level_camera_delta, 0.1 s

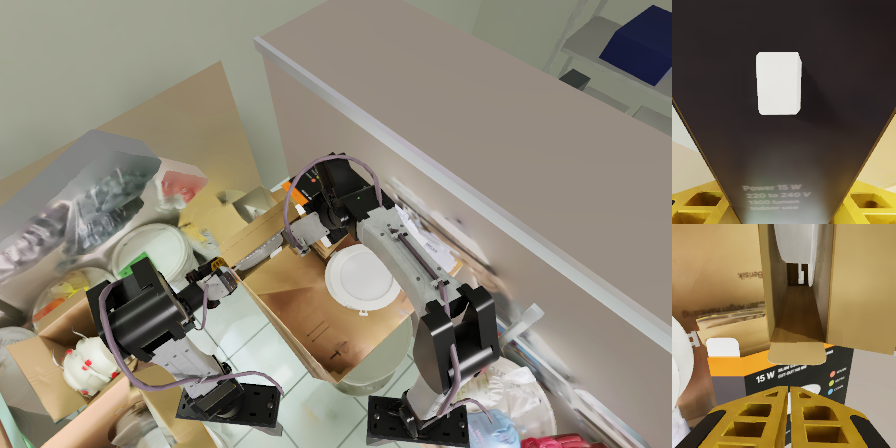R -26 688 447, -38 83 42, -56 -56 61, 0. L -242 839 394, 57 26 78, 55 58 -60, 36. Camera 890, 2 84 53, 100 -3 0

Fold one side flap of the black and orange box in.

R502517524500496503500 L500500500500500500490
